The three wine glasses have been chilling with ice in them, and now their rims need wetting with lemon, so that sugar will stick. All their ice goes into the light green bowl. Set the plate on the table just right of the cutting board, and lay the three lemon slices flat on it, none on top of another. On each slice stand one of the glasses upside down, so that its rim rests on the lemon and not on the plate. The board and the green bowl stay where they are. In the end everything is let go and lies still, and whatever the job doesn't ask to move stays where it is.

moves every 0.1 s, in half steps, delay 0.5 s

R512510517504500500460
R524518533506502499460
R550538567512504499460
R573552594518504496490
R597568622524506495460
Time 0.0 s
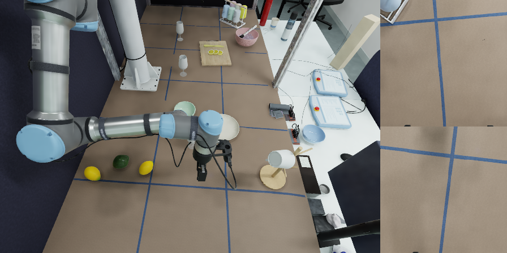C555 R513698328492599491505492400087 L531697723493600502484501401088

R613578642530508495468
R625584655538510494479
R632588664543510493479
R634586666553512492488
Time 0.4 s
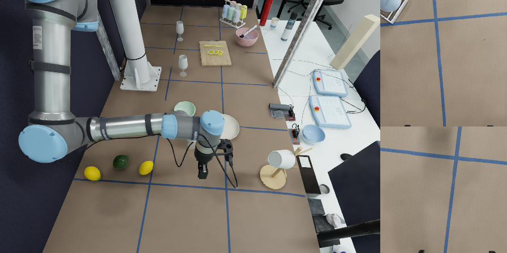C555 R515700332492599494504494400067 L531697723493600502484501401088

R634584668559512491500
R618572649565512490500
R600558629570512492500
R572542598564508493500
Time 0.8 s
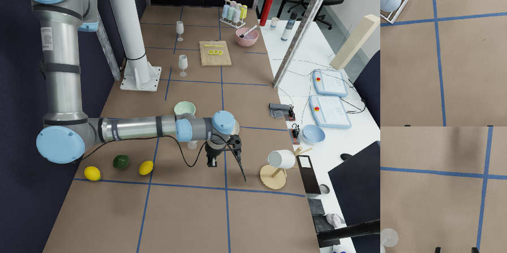C555 R528709347494600505500505400034 L531697723493600502484501401088

R547526573556506495500
R525514545540504497500
R511506527526502499500
R504502516514500498500
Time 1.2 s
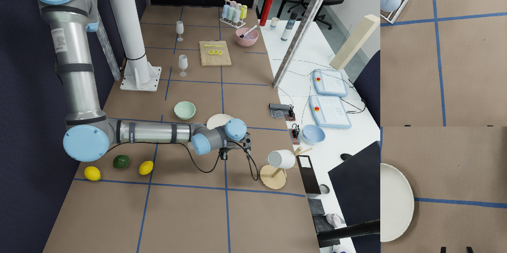C555 R545720367500596529496529404027 L531697723493600502484501401088

R501500508506500499500
R501500506
R500500504
hold
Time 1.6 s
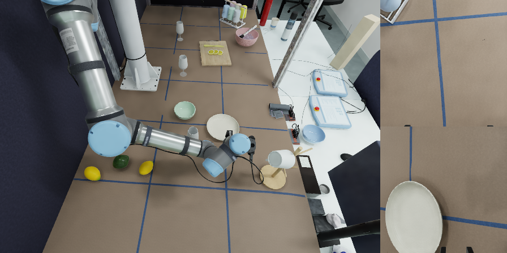C555 R553724376504586551494551414027 L531697723493600502484501401088

hold
hold
hold
hold
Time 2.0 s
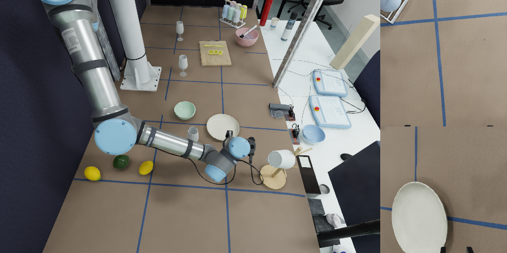C555 R553724377504584554493554416027 L531697723493600502484501401088

R502516514
R503532526
R508562549
R510588569
R511602579
R510608583
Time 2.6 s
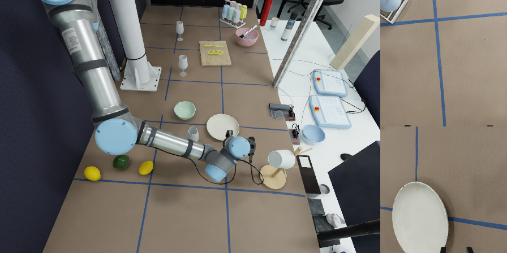C555 R553724378504584554494554416027 L531697723493600502484501401088

R506596572
R505582560
R503566546
R502556538
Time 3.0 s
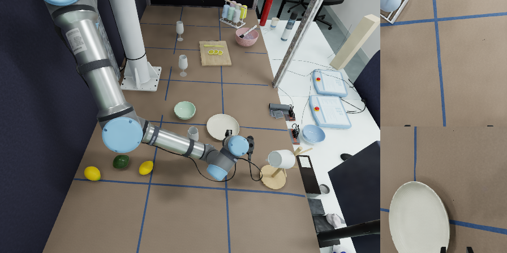C555 R554731383504584554494554416027 L531697723493600502484501401088

R501538526
R500526516
R499514508
R500508504
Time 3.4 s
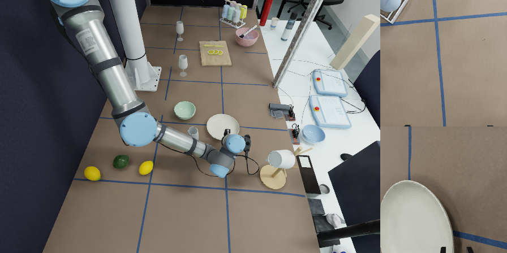C555 R555742392504584554494554416027 L531697723493600502484501401088

R500504500502500500473
R500502500502500500473
R500500500500500500473
hold
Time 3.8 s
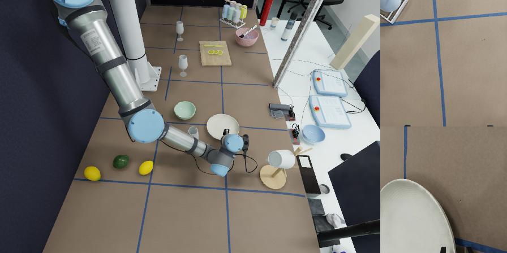C555 R555748396504584554494554416027 L531697723493600502484501401088

R500500500500500500485
R500500498500500500492
R500502498500500500492
R500502498500500500492
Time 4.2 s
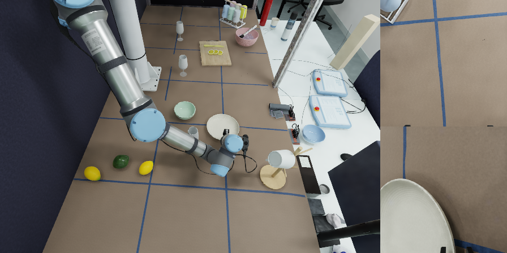C555 R555748396504584554494554416021 L531697723493600502484501401088

R500502498
R500500498
R500500498
hold
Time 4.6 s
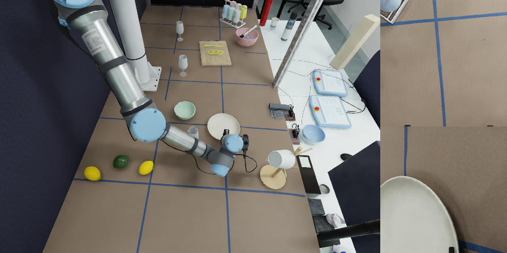C555 R555748396504584555494555416008 L531697723493600502484501401088

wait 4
R500478498
R500456498
R511424511
R523398525500502502493
R545398573500504502493
R562404618500506504493
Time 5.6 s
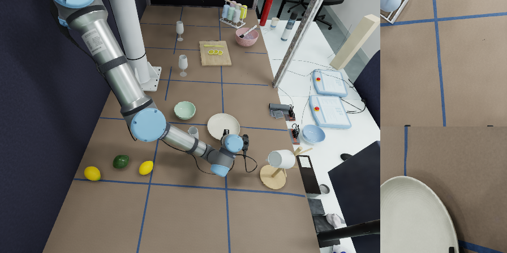C555 R555748396504584555494555416008 L531697723493600502484501401088

R563424660500508504494
R561440690500510502494
R541458717500510502494
R523472727500510500494
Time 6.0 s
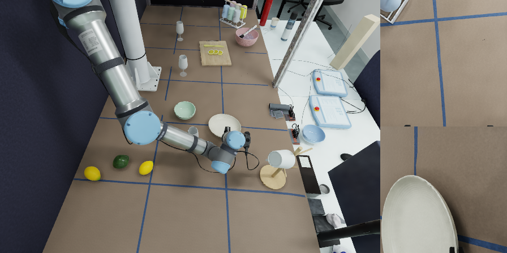C555 R556741398504584554494555416006 L531697723493600502484501401088

R499484732500510500494
R483494734500510500494
R469500735500508498494
R459506734500508498500
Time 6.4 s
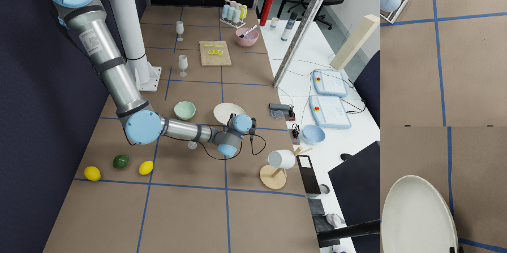C555 R564731415504584554490554417006 L531697723493600502484501401088

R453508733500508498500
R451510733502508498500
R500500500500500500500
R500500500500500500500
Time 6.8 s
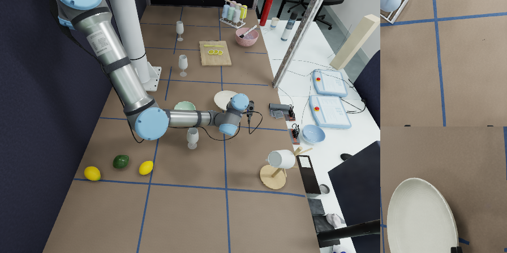C555 R565729442506584554486554417002 L531697723493600502484501401088

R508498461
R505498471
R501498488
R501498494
